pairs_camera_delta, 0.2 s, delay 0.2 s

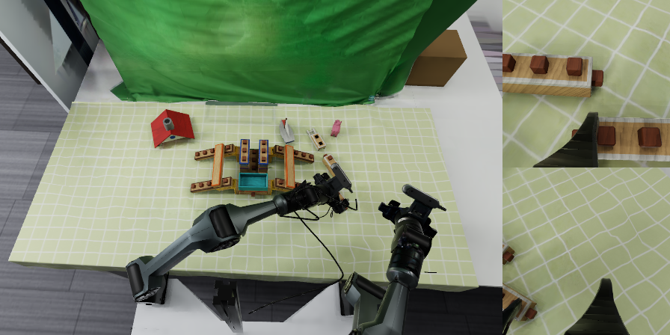R 431 123 840, 38 -16 91, 84 46 -27, 56. L 291 81 998, 63 1 78, 49 78 -40, 77. Camera 977, 0 -46 -89

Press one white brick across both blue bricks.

R: position x=+0 y=+0 z=+0 rotation rx=+0.0 ry=+0.0 rz=+0.0 grip=+1 | L: position x=-37 y=-43 z=-34 rotation rx=-1.8 ry=-5.3 rz=-6.6 grip=-40
